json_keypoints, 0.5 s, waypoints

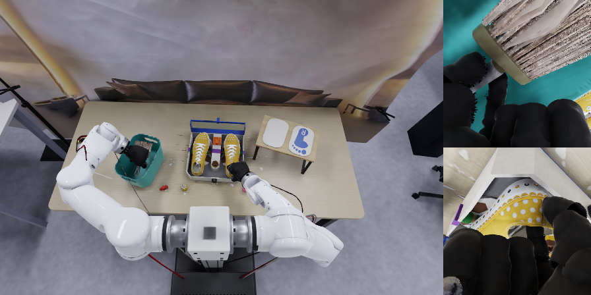R 368 -97 71, 0 42 -91, -100 1 0, 5, tips -34 -143 189, -15 -147 187, -42 -128 96, -29 -131 86, -8 -124 83. L 431 368 115, 2 26 -97, -7 -96 -26, 15, tips -9 143 196, -7 159 182, -28 134 93, -16 135 89, 2 128 78. Camera -147 -24 1279, 49 -2 -87, -2 -100 1
{"right": {"points": [367.3, -146.7, 179.8, 380.4, -96.8, 70.7, 354.9, -96.4, 70.8], "thumb": [-34.2, -142.6, 189.4], "index": [-15.2, -146.9, 186.5], "middle": [-42.1, -127.9, 96.2], "ring": [-28.7, -131.2, 86.1], "little": [-8.1, -124.0, 83.5]}, "left": {"points": [428.9, 337.3, 231.1, 429.8, 351.4, 110.7, 432.3, 385.0, 119.7], "thumb": [-8.8, 142.8, 196.1], "index": [-7.4, 159.3, 181.6], "middle": [-28.3, 133.9, 93.0], "ring": [-16.0, 135.4, 89.3], "little": [2.2, 127.9, 77.9]}}

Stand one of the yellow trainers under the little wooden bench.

{"right": {"points": [367.2, -146.7, 180.0, 377.5, -96.8, 70.9, 357.5, -96.5, 70.9], "thumb": [-34.4, -142.7, 189.4], "index": [-15.3, -147.1, 186.7]}, "left": {"points": [430.0, 337.6, 209.5, 431.4, 358.9, 91.0, 432.8, 378.2, 96.1], "thumb": [-9.4, 143.4, 196.0]}}
